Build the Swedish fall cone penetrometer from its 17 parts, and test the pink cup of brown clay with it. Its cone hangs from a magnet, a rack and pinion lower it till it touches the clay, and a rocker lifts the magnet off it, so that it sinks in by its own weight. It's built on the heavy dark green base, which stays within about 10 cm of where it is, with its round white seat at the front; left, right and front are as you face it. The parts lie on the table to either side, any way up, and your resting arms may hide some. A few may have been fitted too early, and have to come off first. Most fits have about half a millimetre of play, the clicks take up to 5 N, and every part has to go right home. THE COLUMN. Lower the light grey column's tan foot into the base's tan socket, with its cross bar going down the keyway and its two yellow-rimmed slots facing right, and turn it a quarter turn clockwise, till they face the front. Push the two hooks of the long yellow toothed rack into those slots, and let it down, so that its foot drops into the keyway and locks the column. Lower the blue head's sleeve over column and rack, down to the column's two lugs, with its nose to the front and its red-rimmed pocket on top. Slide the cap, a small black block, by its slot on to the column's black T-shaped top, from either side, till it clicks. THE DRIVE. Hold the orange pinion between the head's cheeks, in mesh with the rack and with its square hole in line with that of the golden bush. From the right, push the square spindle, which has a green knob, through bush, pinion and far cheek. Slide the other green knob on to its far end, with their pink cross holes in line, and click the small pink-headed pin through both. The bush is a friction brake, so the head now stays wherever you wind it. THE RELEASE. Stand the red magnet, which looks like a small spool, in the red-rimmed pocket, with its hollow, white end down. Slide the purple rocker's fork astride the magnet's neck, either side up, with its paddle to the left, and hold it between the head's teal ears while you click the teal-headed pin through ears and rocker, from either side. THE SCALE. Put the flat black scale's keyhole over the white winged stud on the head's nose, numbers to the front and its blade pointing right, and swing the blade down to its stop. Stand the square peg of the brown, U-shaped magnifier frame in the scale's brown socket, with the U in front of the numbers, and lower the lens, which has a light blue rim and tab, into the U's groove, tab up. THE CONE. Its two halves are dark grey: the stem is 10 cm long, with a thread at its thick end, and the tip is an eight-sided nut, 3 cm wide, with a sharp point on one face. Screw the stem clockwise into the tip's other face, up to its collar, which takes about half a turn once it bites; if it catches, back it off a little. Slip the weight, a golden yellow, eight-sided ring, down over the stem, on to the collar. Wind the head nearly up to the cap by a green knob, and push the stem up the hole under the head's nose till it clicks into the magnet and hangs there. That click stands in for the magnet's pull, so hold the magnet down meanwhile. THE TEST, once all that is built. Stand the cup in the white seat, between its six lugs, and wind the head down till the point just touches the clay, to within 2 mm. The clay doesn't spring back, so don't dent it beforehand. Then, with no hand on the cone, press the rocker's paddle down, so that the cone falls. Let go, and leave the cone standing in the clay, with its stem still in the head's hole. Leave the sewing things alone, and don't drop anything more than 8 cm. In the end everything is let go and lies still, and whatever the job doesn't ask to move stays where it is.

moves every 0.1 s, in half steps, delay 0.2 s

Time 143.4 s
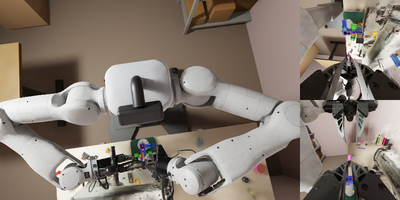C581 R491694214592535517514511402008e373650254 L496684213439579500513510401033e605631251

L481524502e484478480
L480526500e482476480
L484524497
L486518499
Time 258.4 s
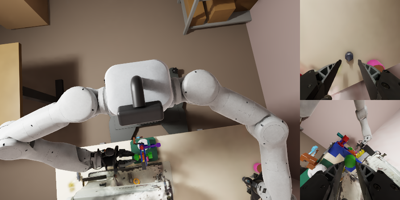C581 R487726210599512504511433427030e380657236 L636751173511599492546502589052e605656248

R502488502554498507490
R502488502556498508490e504486489
R502488502556498508490e503492496
R500488502554500507490
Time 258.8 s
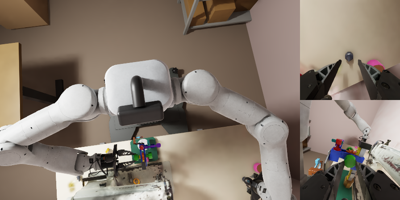C581 R487724210598515510514474404030e382652232 L636751173511599492546502589052e605656248

R500488502554500507490
R500488500554500507490
R502488500554500507490
R502488502554500507490
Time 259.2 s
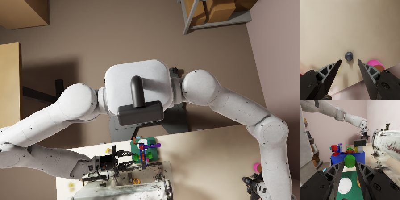C581 R486722211598515516513516402030e383650230 L636751173511599492546502589052e605656248

R500488502554500507490
R500490500556500508490
R500490500556500506490e506506493
R500490502552498507490e503508495
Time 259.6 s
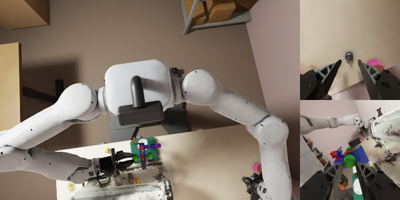C581 R486720211597513521511554417030e384649228 L636751173511599492546502589052e605656248

R500490502548500506490
R502492502536500503490
R502494502524500503490
R502496502512498501490
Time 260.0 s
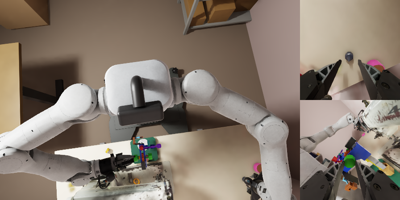C581 R486718211596510525507579439030e385650227 L636751173511599492546502589052e605656248

hold
hold
hold
hold
